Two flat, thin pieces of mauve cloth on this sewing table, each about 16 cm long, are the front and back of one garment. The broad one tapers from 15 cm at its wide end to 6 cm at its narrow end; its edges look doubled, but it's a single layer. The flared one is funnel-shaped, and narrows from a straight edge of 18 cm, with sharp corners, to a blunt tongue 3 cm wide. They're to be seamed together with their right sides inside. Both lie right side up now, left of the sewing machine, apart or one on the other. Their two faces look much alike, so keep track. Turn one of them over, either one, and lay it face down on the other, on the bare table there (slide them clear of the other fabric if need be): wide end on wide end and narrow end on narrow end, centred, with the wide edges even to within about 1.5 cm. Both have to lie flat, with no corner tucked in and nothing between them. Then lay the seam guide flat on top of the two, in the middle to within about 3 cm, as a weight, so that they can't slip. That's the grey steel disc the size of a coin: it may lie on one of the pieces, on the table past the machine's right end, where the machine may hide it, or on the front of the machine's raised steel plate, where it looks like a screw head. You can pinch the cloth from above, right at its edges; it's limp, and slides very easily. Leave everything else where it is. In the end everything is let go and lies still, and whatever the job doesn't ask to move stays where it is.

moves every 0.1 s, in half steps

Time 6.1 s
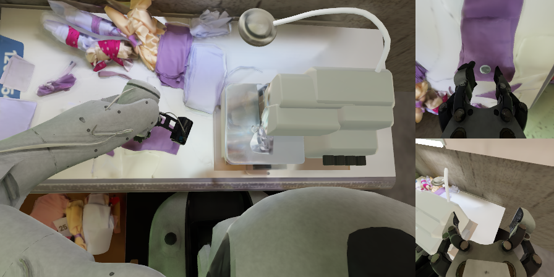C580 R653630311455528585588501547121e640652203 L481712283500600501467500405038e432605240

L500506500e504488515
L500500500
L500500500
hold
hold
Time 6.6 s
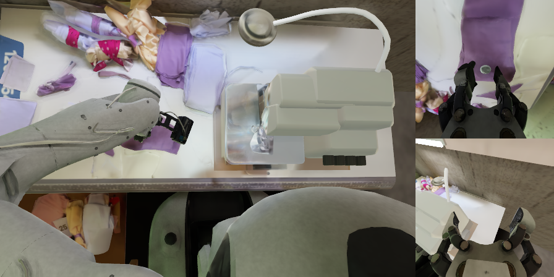C580 R653630311455528585588501547121e640652203 L481712284500600501467501405037e432603241

L500500498500500500463
L500500498500500500463e498500498
L493476495500500500475
L487452494500500500480
L491462503502498498480
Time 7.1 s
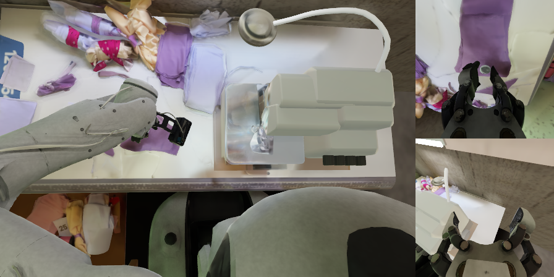C580 R653630311455528585588501547121e640652203 L479708282499600500467500405021e430601240

L499484506502498498480
L502496502
L501496504
L499496504
L499498504
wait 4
L476488488500514500490
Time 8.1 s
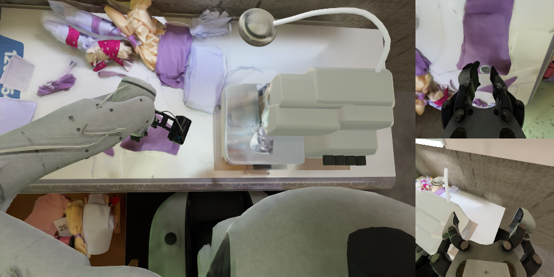C580 R653630311455528585588501547121e640652203 L479706282500600501466501406021e429600238

L451476476500526502490
L449478475500520502490
L456488474500524500490
L450494471500532500490
L437498465498534502490e483462467
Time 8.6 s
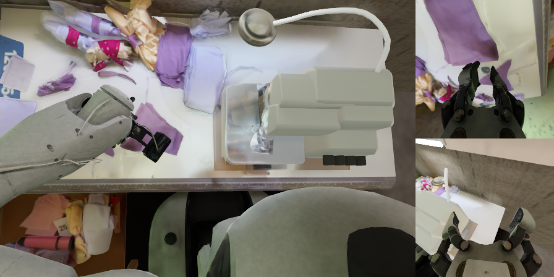C580 R653630311455528585588501547121e640652203 L466702276500600501443501418021e424593228

L433500464498534502490e485460467
L453500478500520502490
L455502476500520502490
L446502473500530500490
L450502473498520502490
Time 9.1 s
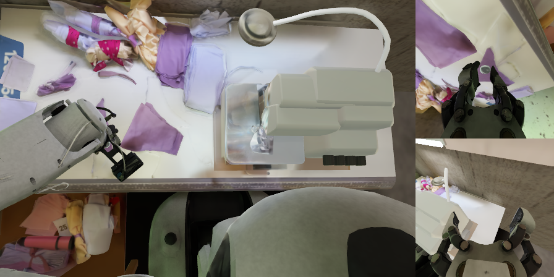C580 R653630311455528585588501547121e640652203 L453702270500600501425501434021e421587220

L449502475498520502490
L444502472500530500490
L450504473500520502490
L452504474498520502490
L444502470498530500490
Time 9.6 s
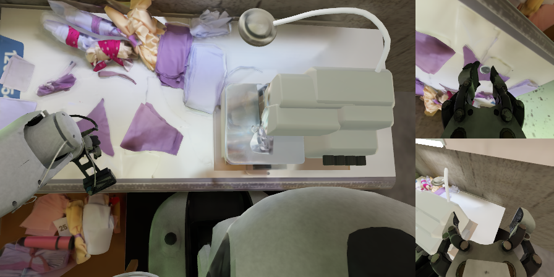C580 R653630311455528585588501547121e640652203 L441703265500600501411501454021e420584213

L448502473500520502490
L459506477500520502490
L463508480500528500490
L470506483498516502490
L480516486
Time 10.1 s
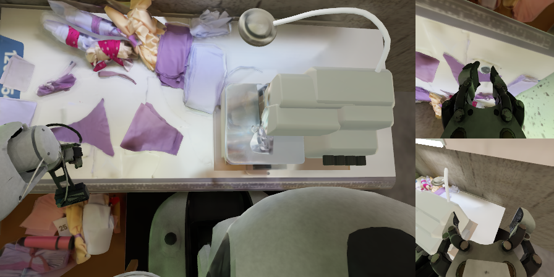C580 R653630311455528585588501547121e640652203 L432704261499600501404500471021e420583207

L485524491
L486526487
L493522491
L499520494
L501518494
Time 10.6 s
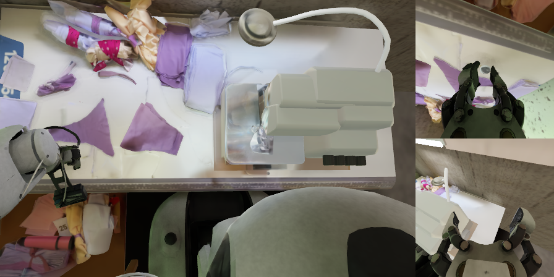C580 R653630311455528585588501547121e640652203 L429709260499600501404499471021e420584210

L501516494
L501514494
L503514496
L503514496
L501510496
